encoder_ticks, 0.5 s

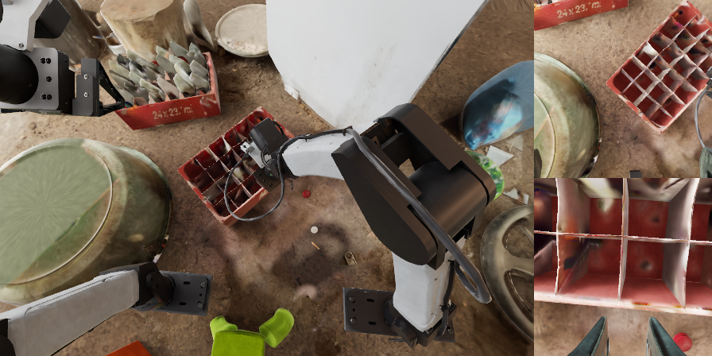R joints 41 124 67 -14 -4 -9, 319 44 169, 21 27 -94, 77 -63 -1, 26. L joints 13 76 98 -85 5 12, 267 297 534, 45 0 -89, 1 -100 0, 98. Camera 55 -2 789, 38 7 -92, 8 -100 -4
2519,3455,2814,1892,2008,1949,26,2194,2917,3157,1081,2110,2180,98

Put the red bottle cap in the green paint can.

2515,3446,2810,1887,2016,1989,26,2194,2917,3157,1081,2110,2180,98
